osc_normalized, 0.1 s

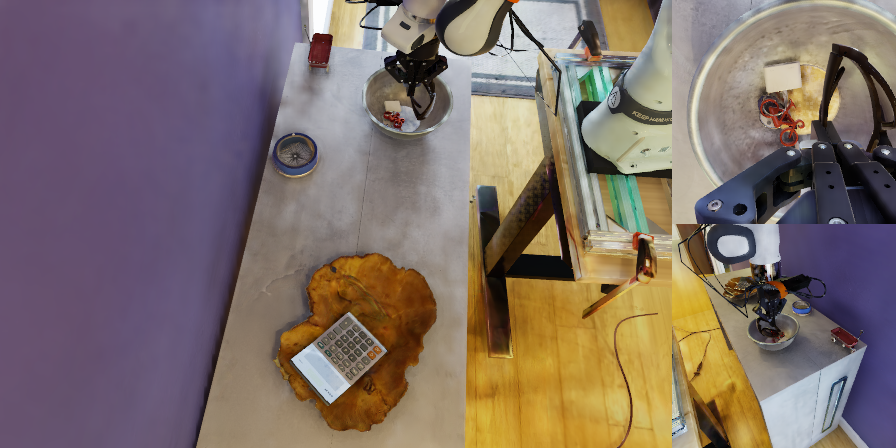R 424 -76 98, 0 1 -100, -100 -10 0, 2. Camera 531 664 899, 3 -45 -89, -100 -8 0

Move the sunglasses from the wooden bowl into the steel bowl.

[0.000, 0.000, -0.031, 0.000, 0.000, 0.000, 1.00]
